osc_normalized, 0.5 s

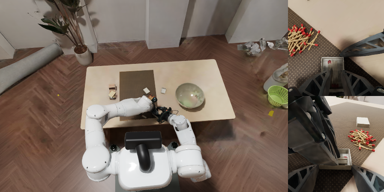R 453 -98 9, 63 62 -47, 70 -72 0, 49. L 459 -82 24, 29 -32 -90, -73 -69 1, 15. Camera -118 -1 1262, 49 -1 -87, -3 -100 -1

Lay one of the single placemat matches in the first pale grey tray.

[0.000, 0.000, 0.000, 0.000, 0.000, 0.000, -0.11, 0.158, 0.331, 0.078, -0.001, -0.008, -0.216, 0.69]
